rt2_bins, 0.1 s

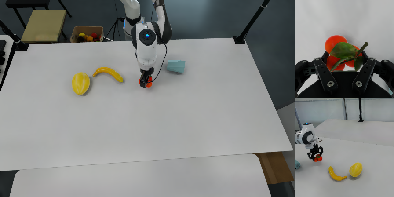R 605 141 49, -2 1 -100, -95 31 2, 73. Camera 1104 154 856, -43 0 -90, -5 100 2

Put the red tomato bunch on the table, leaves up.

0 122 135 127 129 128 131 163
